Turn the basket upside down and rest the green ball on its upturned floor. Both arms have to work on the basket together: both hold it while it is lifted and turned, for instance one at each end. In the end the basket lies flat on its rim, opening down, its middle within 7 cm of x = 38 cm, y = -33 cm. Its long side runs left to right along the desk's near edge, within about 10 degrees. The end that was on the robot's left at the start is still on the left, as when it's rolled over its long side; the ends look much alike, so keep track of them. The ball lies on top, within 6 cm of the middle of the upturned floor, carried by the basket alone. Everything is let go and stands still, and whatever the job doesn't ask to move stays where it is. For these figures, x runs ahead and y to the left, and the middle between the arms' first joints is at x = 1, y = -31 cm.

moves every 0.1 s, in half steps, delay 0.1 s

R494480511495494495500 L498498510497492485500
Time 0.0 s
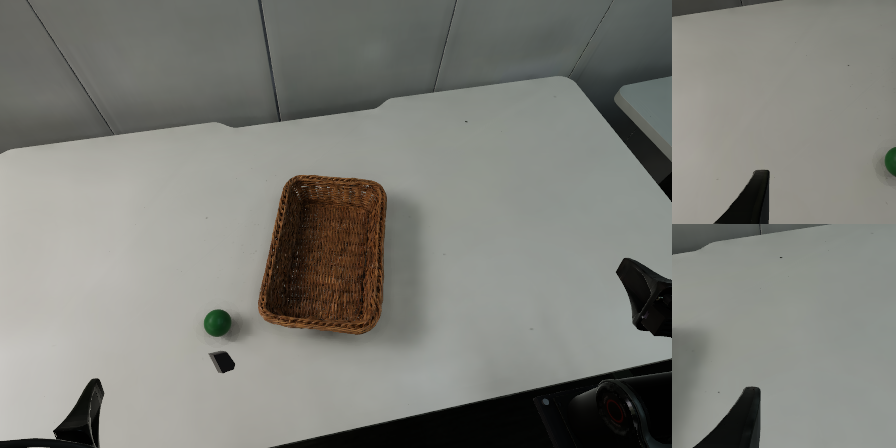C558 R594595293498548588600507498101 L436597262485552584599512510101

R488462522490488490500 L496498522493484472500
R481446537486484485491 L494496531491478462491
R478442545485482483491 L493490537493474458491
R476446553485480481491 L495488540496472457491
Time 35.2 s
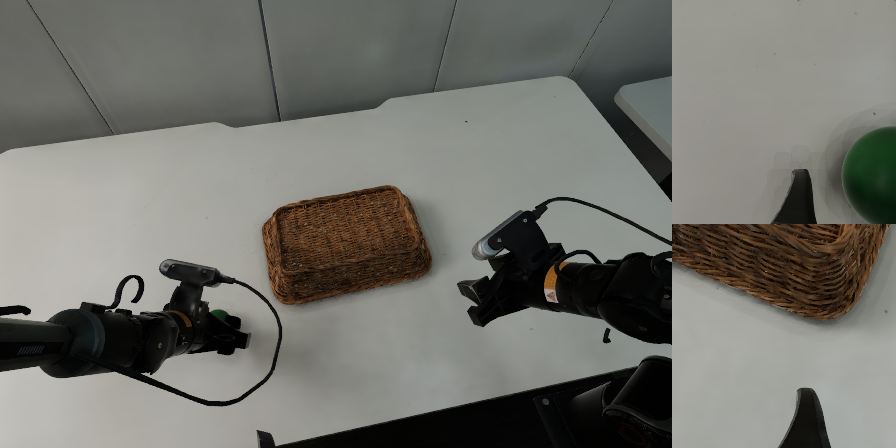C558 R557636310466582546581500559057 L455662299508592538598500478069

L504512511502504500467
L505506507502504500467
L503504505500504500481
L501502504500502500492
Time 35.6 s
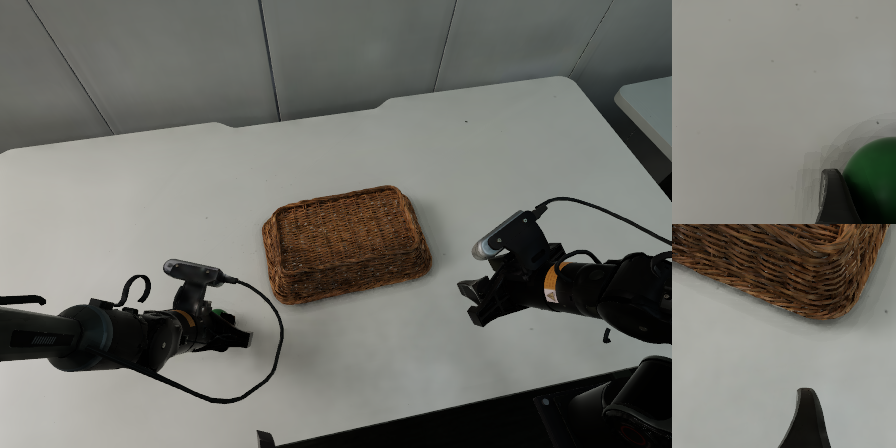C558 R557636310466582546581500559057 L455663300509592538597500477044

L501502504500502500492
L501504504500502502493
hold
hold
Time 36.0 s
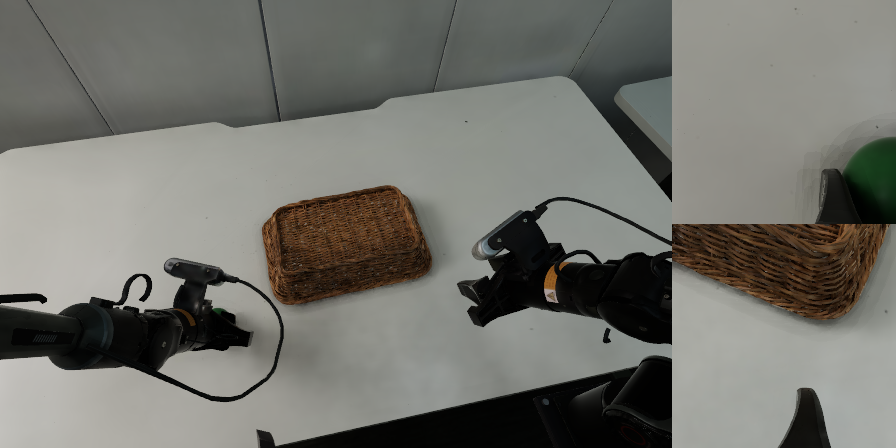C558 R557636310466582546581500559057 L455663300509592539597500477044

hold
L501502496
L501502496
L501502496
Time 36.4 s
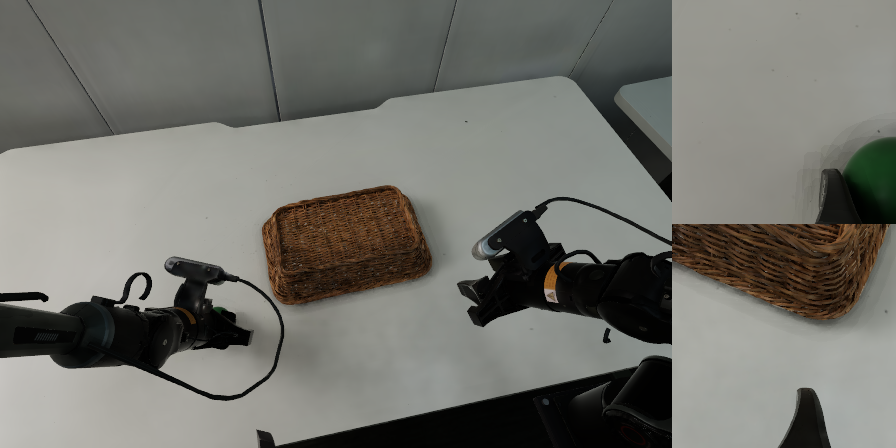C558 R557636310466582546581500559057 L455663301509592539597501477044

hold
hold
hold
hold
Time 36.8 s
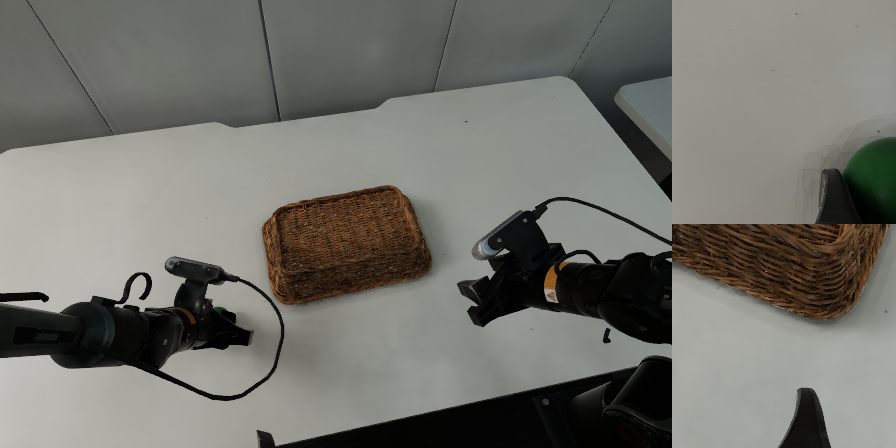C558 R557636310466582546581500559057 L455663301508592539597501477044

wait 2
L513464517502502498490
L526426535505504495490
L544404561507508495490
L555396579509512496490
L565404587509514497490
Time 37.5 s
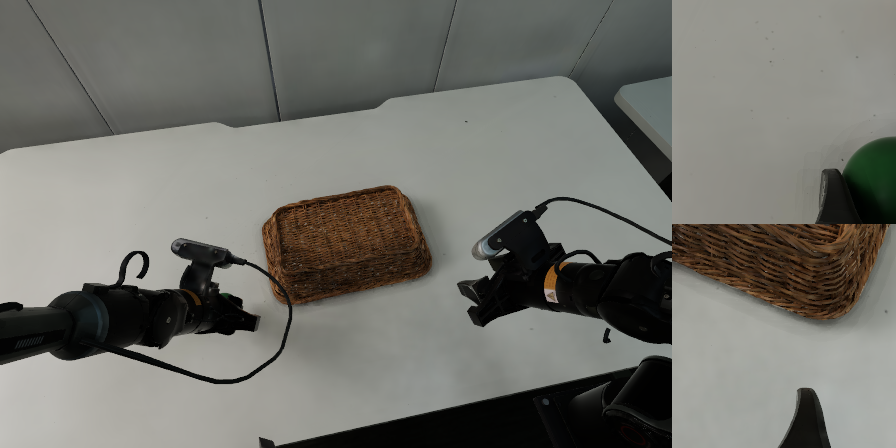C558 R557636310466582546581500559057 L460655306511592538596499473044

L572412586506514499490
L570428576504512501490
L563446564502510500490
L557458555500510502490
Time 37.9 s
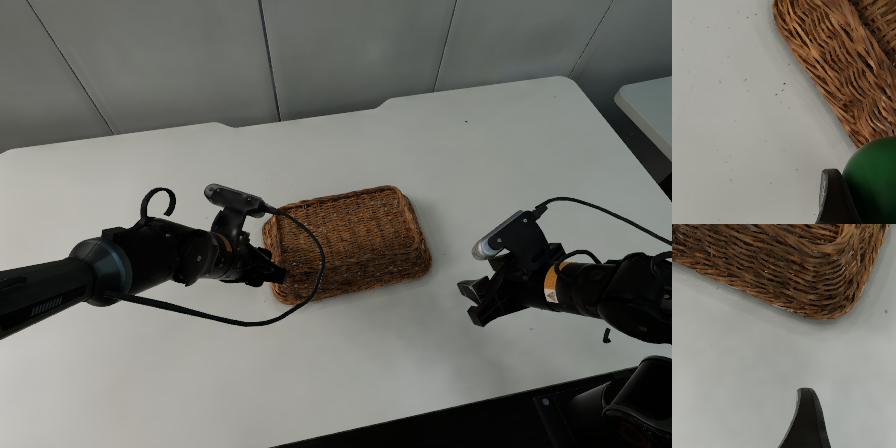C558 R557636310466582546581500559057 L473643319515591539593500464044

L562464552500510502490
L566468551500510500490
L568470551502510500490
L571478547502510500490
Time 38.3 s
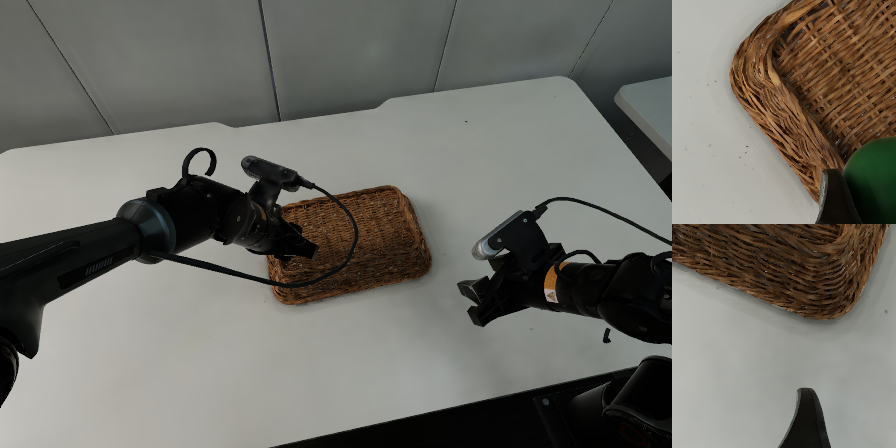C558 R557636310466582546581500559057 L484639327517592536590500457044

L573484546502510500490
L574488542500510500490
L567498537500510500490
L556504528502508500490
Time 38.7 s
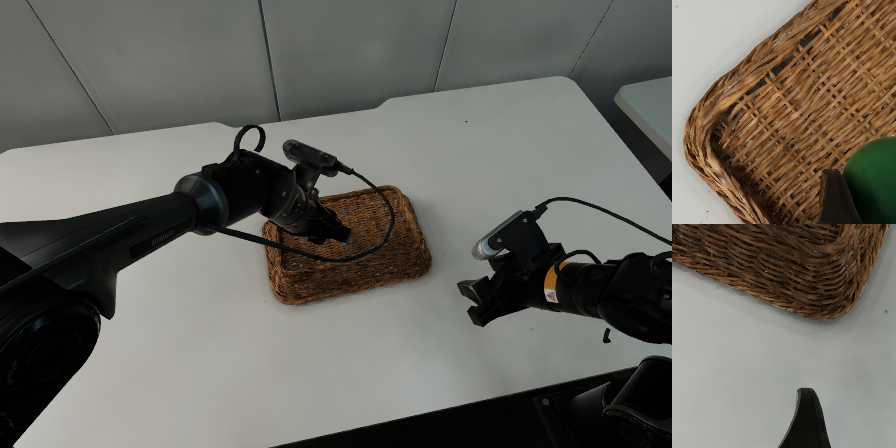C558 R557636310466582546581500559057 L496640334519592534587500451044

L545506522502506500490
L535504519502504500490
L523496518
L516496515504502499490
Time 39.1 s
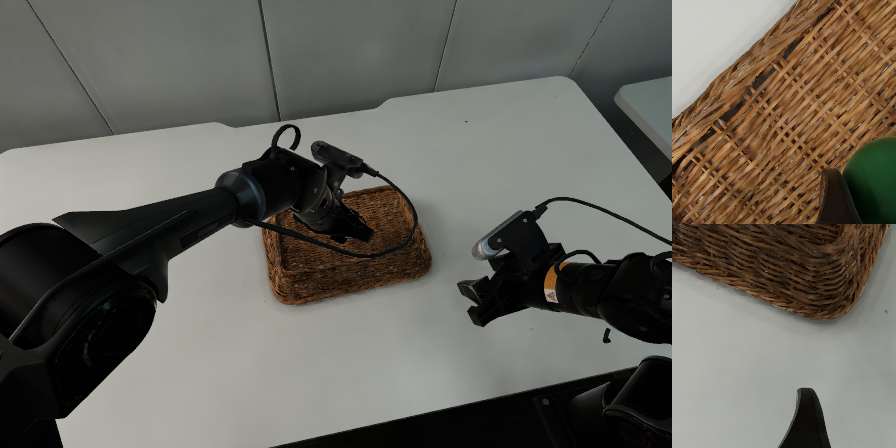C558 R557636310466582546581500559057 L504644336520593531585500447044

L510496514
L508498514
L508498514507500497490
L508502514
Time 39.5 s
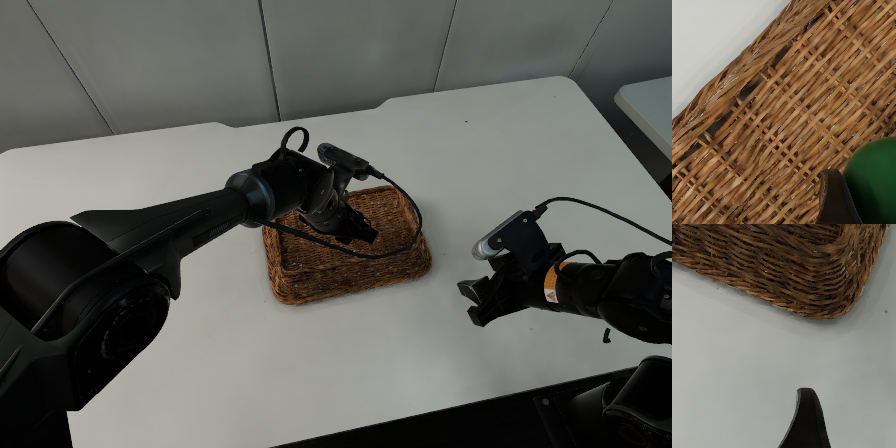C558 R557636310466582546581500559057 L506646337520593531584500446044

L508506512
L506510509
L503508507
L499508504
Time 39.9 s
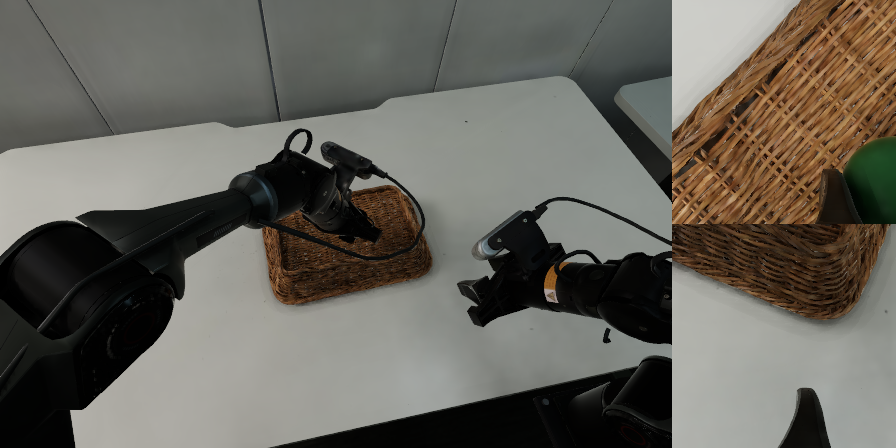C558 R557636310466582546581500559057 L507646338521592533584500445044

L497508504
L497508504
L498508502
L498508502
L498508502
L496508501
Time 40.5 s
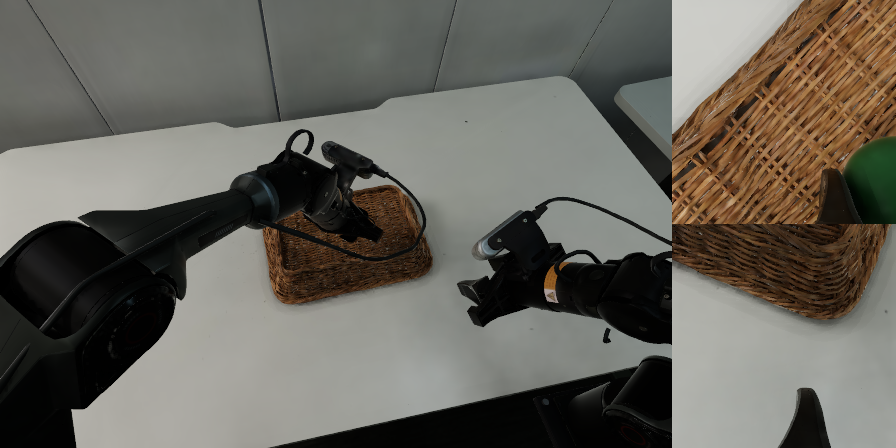C558 R557636310466582546581500559057 L508646338521592534584500446044

L496508501
L496506499
L496506499
L496506499
L496506499
L496506499
L496506499
L496506499
L496506499498500502523
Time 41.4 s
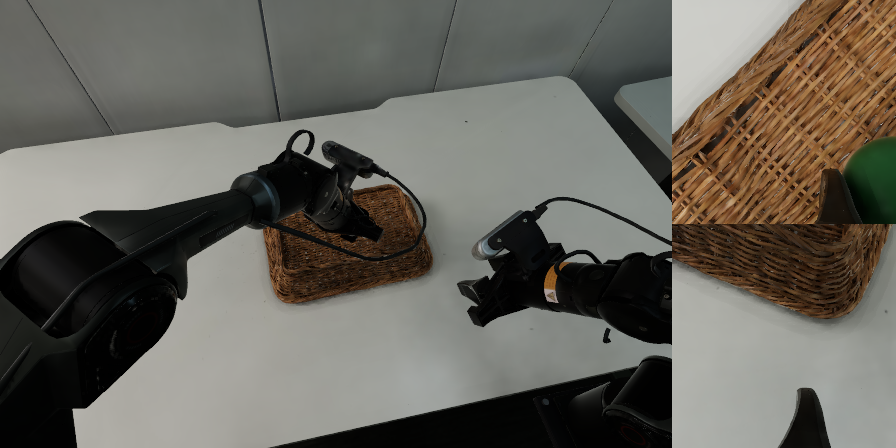C558 R557636310466582546581500559057 L508646339522591534584500446044

L496506497498500502523
L496502499498500502515
L496486501
L496486501
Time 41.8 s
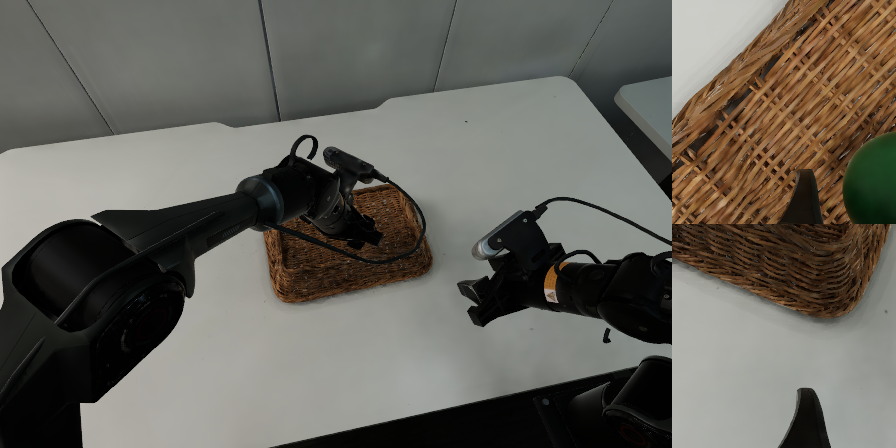C558 R557636310466582546581500559057 L508649338521592533584500446065

L498486502
L498488502
L500488502
L502488502
L503488505
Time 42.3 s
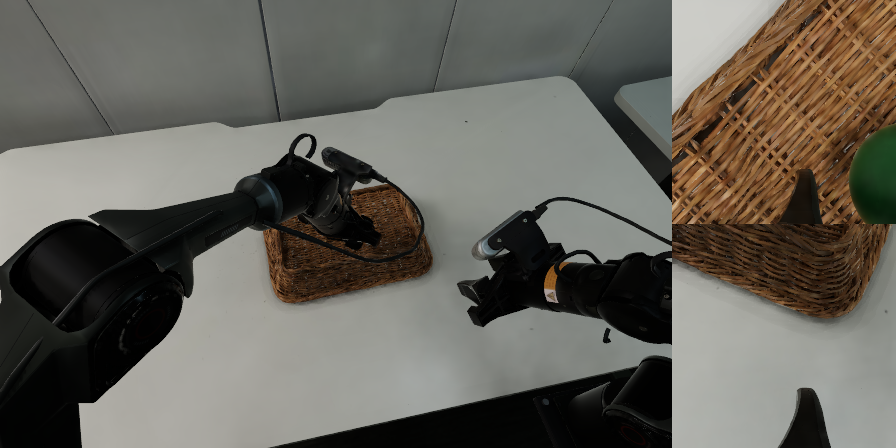C558 R557636310466582546581500559057 L507649337520593531584500446066

L503490505
L505490505
L499456496507500495500
L493424484509502494500
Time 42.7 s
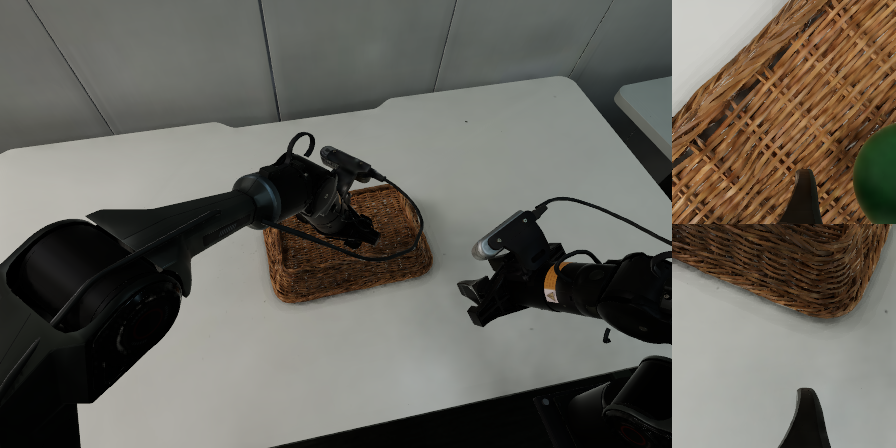C558 R557636310466582546581500559057 L507647338520593532584500446066

L484402475511500494500
L482402466509502494500
L480406464507500495500
L481408462507502495500
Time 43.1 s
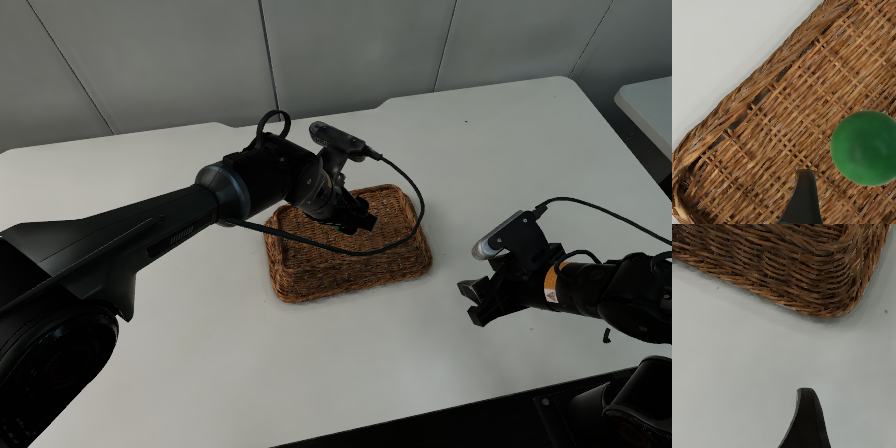C558 R557636310466582546581500559057 L505630335524589539584501446066

L489442472
L495478481
L500504488
L502512488
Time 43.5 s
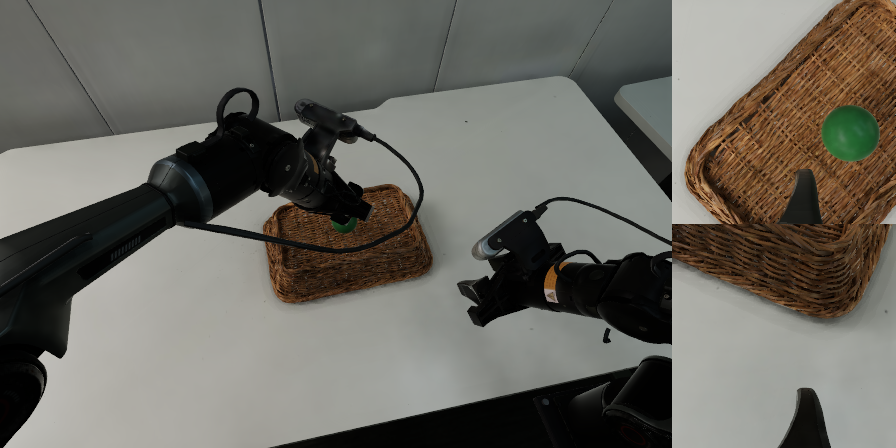C558 R557636310466582546581500559057 L503619333526587542585501447066

L504512491
L504510491
L503508492
L503506496
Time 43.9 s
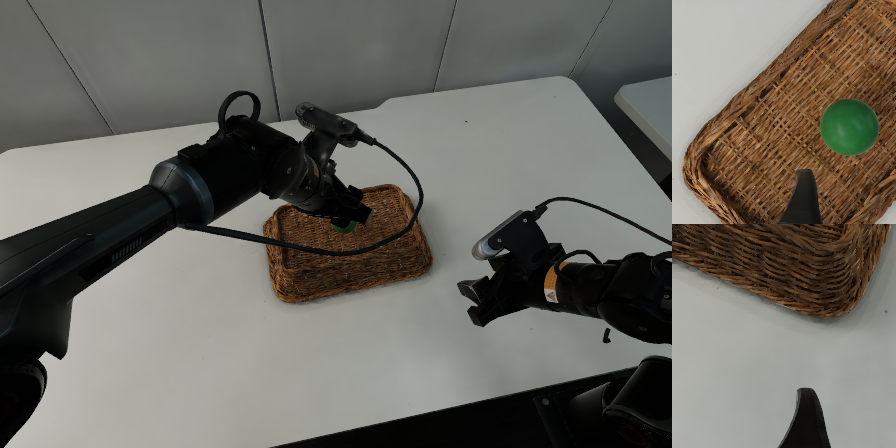C558 R557636310466582546581500559057 L503620332526587541584501446066

hold
hold
hold
hold
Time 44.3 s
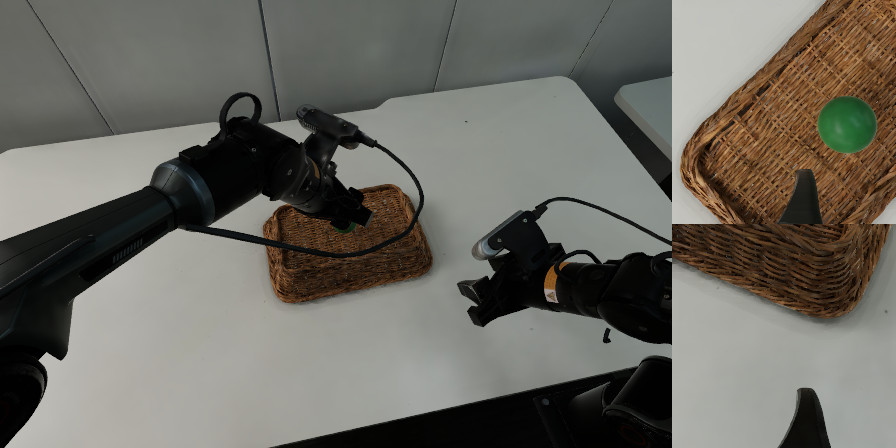C558 R557636310466582546581500559057 L503621331526588541584501446066

hold
hold
hold
hold
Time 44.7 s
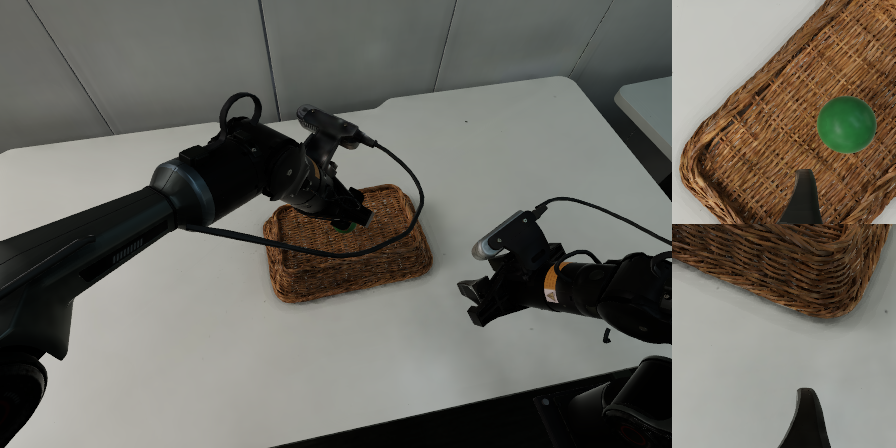C558 R557636310466582546581500559057 L503621331526588541584501446066

hold
hold
hold
hold
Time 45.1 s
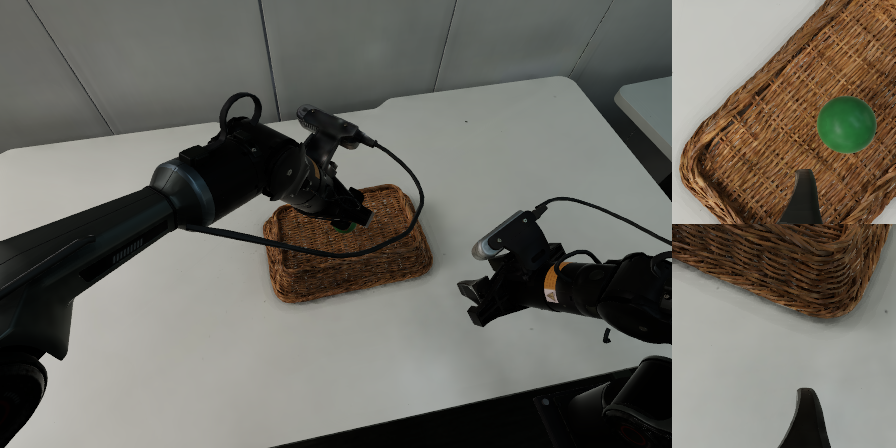C558 R557636310466582546581500559057 L503621331526588541584501446066

done
